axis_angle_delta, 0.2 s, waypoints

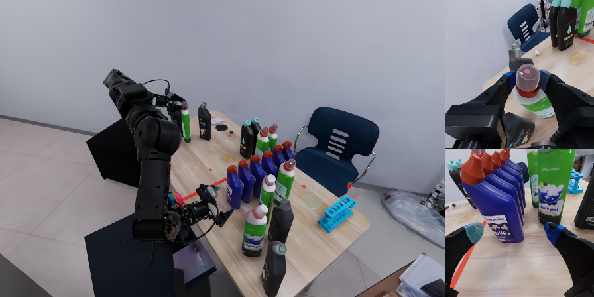R 198 -185 127, 99 5 -15, 2 -98 -18, 93. L 314 382 255, 90 -35 -27, -44 -81 -39, 31. Camera -120 -639 784, 44 66 -60, 83 -55 0

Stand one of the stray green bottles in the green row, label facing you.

right position: 0.0 0.0 0.0; gripper: 9.4
left position: 0.3 0.1 0.8; rotation: -0.02 -1.00 0.01 1.8; gripper: 0.0
